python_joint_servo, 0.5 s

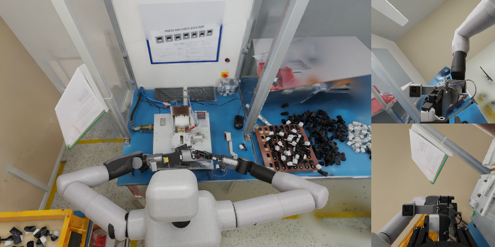R joints -75 96 41 -122 122 0 53, 315 -81 236, 24 94 25, 60 6 -80, 35. L joints -88 55 117 -116 -34 -41 -1, 307 -60 227, 1 -99 12, -80 -8 -59, 70. Camera -136 -25 1158, 56 -2 -83, -8 -100 -3
right.servo_j([-1.315, 1.670, 0.713, -2.137, 2.137, -0.007, 0.928])
right.gripper.move(0.035)
left.servo_j([-1.532, 0.952, 2.038, -2.023, -0.601, -0.713, -0.016])
left.gripper.move(0.070)

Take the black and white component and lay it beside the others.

right.servo_j([-1.232, 1.682, 0.622, -2.139, 2.145, -0.020, 0.937])
right.gripper.move(0.000)
left.servo_j([-1.525, 0.928, 2.027, -2.023, -0.601, -0.695, -0.002])
